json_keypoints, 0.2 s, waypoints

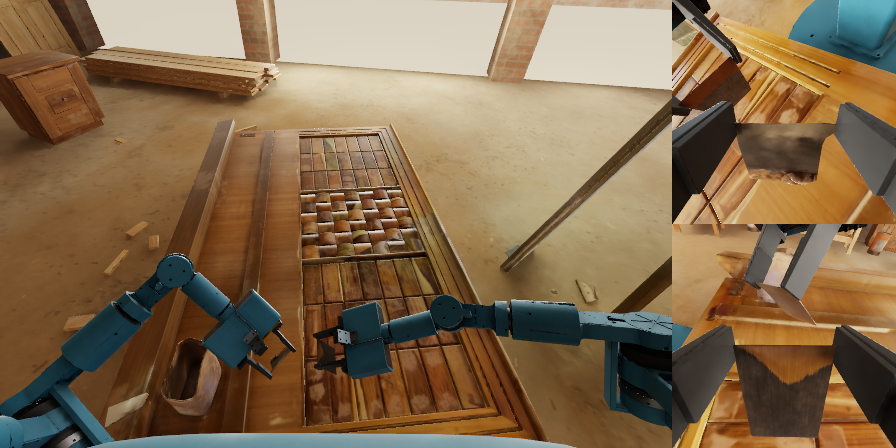R 400 34 187, -2 90 -44, 99 8 12, 61. L 381 127 183, -30 -65 -70, -66 67 -34, 65. Base. Camera 60 1 891, 74 0 -68, 0 -100 1
{"right": {"points": [402.6, -74.0, 240.4, 359.9, 30.3, 182.7, 440.0, 36.9, 192.0]}, "left": {"points": [416.2, 204.6, 266.9, 352.4, 155.0, 168.5, 408.8, 98.1, 197.5]}, "base": [0.0, 0.0, 0.000]}

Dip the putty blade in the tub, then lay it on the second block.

{"right": {"points": [404.0, -81.1, 240.8, 365.8, 19.9, 178.1, 434.3, 27.3, 186.6]}, "left": {"points": [416.9, 197.3, 263.5, 358.7, 148.1, 164.0, 402.5, 96.9, 189.9]}, "base": [0.1, 0.1, 0.000]}
